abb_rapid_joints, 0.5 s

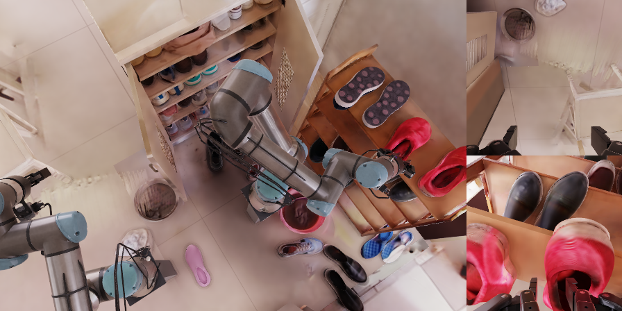R joints -64 -120 139 -140 -49 -68, -177 -734 852, -5 -76 -65, 95 15 -26, 37. L joints 71 -125 111 -103 -82 -15, 379 356 986, 47 -1 -88, 2 100 0, 87. Camera -148 -45 1979, 25 -16 -95, -53 -85 0
T_ROB_R: MoveAbsJ [-64.3,-120.1,139.2,-139.5,-48.7,-68.2], vmax, fine, tool0;
T_ROB_R: g_MoveTo 37.1;
T_ROB_L: MoveAbsJ [71.2,-125.3,111.4,-102.8,-81.9,-15.3], vmax, fine, tool0;
T_ROB_L: g_MoveTo 86.9;

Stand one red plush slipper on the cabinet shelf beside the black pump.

T_ROB_R: MoveAbsJ [-63.7,-118.7,140.0,-142.1,-48.9,-67.6], vmax, fine, tool0;
T_ROB_R: g_MoveTo 38.1;
T_ROB_L: g_MoveTo 87.0;
